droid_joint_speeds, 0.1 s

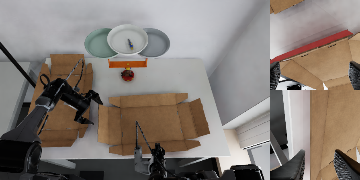R joints 91 85 -33 -39 63 25, 119 -129 64, 58 -19 -79, 81 6 58, 42. L joints -6 92 -65 -33 70 -61, 280 155 123, -9 -49 -87, 94 -34 9, 94. Camera -3 1 850, 48 -3 -87, 1 -100 3

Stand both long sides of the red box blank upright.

[0.00, 0.02, -0.01, -0.01, -0.11, 0.00, 0.56, 0.00, 0.00, 0.00, 0.00, 0.00, 0.00, 0.00]
